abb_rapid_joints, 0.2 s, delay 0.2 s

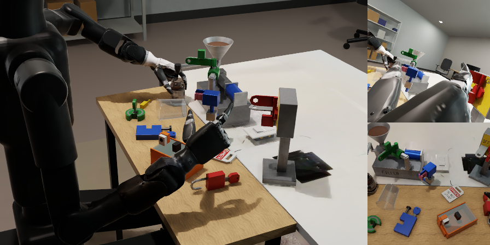R joints -4 -8 -5 -16 -5 -10 -2, 403 -187 222, 53 78 32, 70 -62 35, 97, tips 18 62 173, 19 170 183, 6 91 124, -9 97 116, -31 110 118. L joints -60 60 -86 14 -34 9 11, 526 284 55, 12 -63 -76, 98 19 -1, 53, tips -13 87 164, -13 158 170, -3 111 116, 11 112 111, 34 113 109. Camera -107 -1126 768, 37 79 -48, 91 -42 0
T_ROB_R: MoveAbsJ [-4.0,-7.7,-5.1,-15.8,-5.3,-10.3,-1.6], vmax, fine, tool0;
T_ROB_R: g_MoveTo 96.9;
T_ROB_R: Set_thumb [17.7,61.9,173.3];
T_ROB_R: Set_index [19.0,170.3,183.0];
T_ROB_R: Set_middle [6.2,91.4,123.9];
T_ROB_R: Set_ring [-8.5,96.8,116.2];
T_ROB_R: Set_little [-30.5,110.4,118.3];
T_ROB_L: MoveAbsJ [-59.6,60.1,-85.5,13.9,-34.3,9.4,10.9], vmax, fine, tool0;
T_ROB_L: g_MoveTo 52.9;
T_ROB_L: Set_thumb [-13.3,86.5,164.3];
T_ROB_L: Set_index [-12.8,157.5,170.4];
T_ROB_L: Set_middle [-3.3,110.5,115.8];
T_ROB_L: Set_ring [10.9,112.0,110.9];
T_ROB_L: Set_little [34.5,113.5,109.3];

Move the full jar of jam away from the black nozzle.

T_ROB_R: g_MoveTo 97.0;
T_ROB_R: Set_thumb [17.7,61.8,173.3];
T_ROB_L: MoveAbsJ [-60.3,60.5,-85.2,15.9,-34.6,8.3,9.0], vmax, fine, tool0;
T_ROB_L: g_MoveTo 3.7;
T_ROB_L: Set_index [-12.8,157.4,170.4];
